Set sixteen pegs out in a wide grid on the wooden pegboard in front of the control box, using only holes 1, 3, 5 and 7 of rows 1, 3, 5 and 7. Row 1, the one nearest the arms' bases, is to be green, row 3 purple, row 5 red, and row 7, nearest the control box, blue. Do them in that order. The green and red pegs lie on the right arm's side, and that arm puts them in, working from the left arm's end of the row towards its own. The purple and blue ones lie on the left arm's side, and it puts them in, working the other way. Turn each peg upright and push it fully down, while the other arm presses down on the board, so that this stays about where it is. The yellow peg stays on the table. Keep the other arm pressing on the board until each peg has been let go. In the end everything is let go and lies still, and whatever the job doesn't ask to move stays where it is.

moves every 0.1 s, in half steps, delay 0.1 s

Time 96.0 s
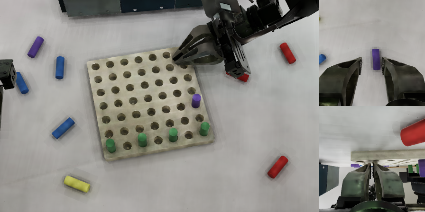C567 R509672347418554482520498402002 L434669310511589456401505485030

R500528490500498492500 L494502507
R500528490500498492500 L497502505
R500528490500498492500 L497502503
R500528490500498492500
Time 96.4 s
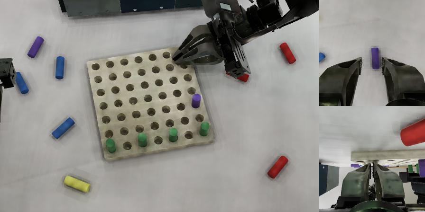C567 R509672347418554482520498402002 L434669311510589456401504484030

R500528490500498492500
R500528490500498492500
R500528490500498492500
R500528490500498492500 L496508501497496503500
R500528490500498492500 L492518500492492506500
R500528490500498492500 L492524500492490506500
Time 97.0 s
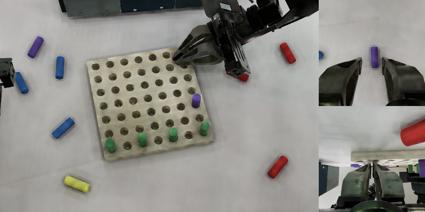C567 R509672347418554482520498402002 L433670311510589456402502482030

R500528490500498492500 L496526499493492504500
R500528490500498492500 L498524500495496503500
R500528490500498492500 L500524500
R500528490500498492500 L500522500
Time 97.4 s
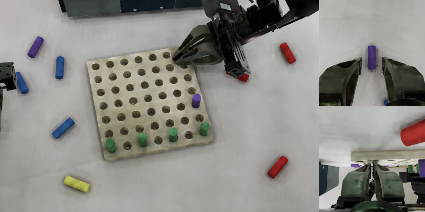C567 R509672347418554482520498402002 L432675311510588453402499478030

R500528490500498492500 L501522496
R500528490500498492500 L500514498500500500470
R500528490500498492500 L500506498500500500470
R500528490500498492500 L506506499500502498483
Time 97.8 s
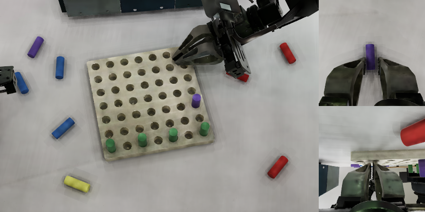C567 R509672347418554482520498402002 L431677311509587452403498477015

R500528490500498492500 L511506498500502498489
R500528490500498492500 L510506500502502499489
R500528490500498492500 L511506498500502498489
R500528490500498492500 L512486501505508495490
R500528490500498492500 L514466503512512493490
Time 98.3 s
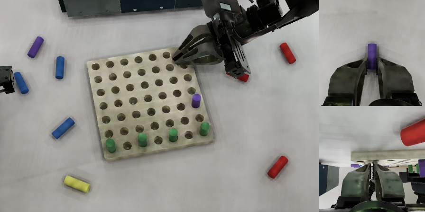C567 R509672347418554482520498402002 L431677311509588453403498477012

R500528490500498492500 L528450505520520486490
R500528490500498492500 L538444503527526482490
R500528490500498492500 L553452503529530480490
R500528490500498492500 L561460503529530480490
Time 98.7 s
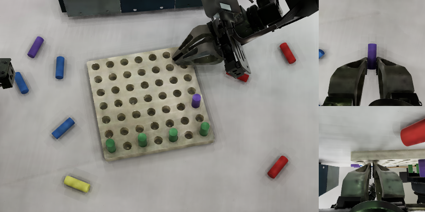C567 R509672347418554482520498402002 L434670313512592463401509488012

R500528490500498492500 L557472502525526481490
R500528490500498492500 L548480499520522486490
R500528490500498492500 L541484500517518488490
R500528490500498492500 L537486499515516489490
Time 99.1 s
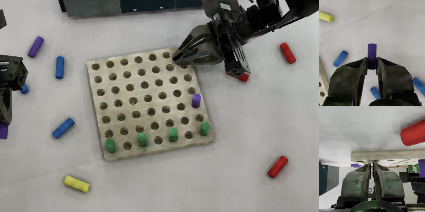C567 R509672347418554482520498402002 L442665314517595475402519504012

R500528490500498492500 L539486499515516489490
R500528490500498492500 L539488499515516489490
R500528490500498492500 L541488500515518487490
R500528490500498492500 L540490497515518489490
